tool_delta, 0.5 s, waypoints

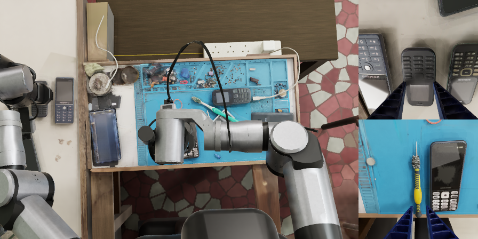R -9 1371 45, 1 100 0, 100 -1 9, 22. L -400 1393 189, 2 100 -4, -100 2 -2, 43. Camera 1417, 0 100 9, 100 0 0

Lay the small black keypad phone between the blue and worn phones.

R499499501500500500499 L500500501500500500457
